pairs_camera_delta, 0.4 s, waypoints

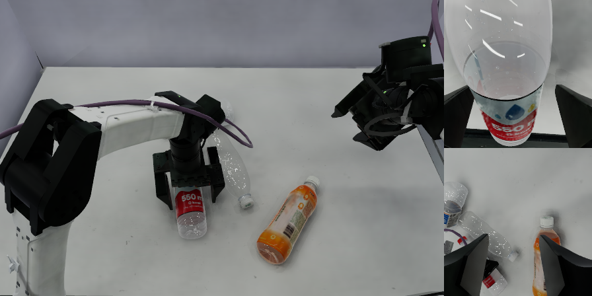R 246 -49 662, 0 -7 100, 70 72 5, 57. L -69 113 777, -2 59 81, 98 -13 12, 92. Camera 709, 0 -63 -78

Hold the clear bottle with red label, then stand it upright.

R: rotation rx=+0.0 ry=+0.1 rz=+0.0 grip=+1 | L: position x=-6 y=+5 z=+6 rotation rx=+0.0 ry=+0.1 rz=+0.6
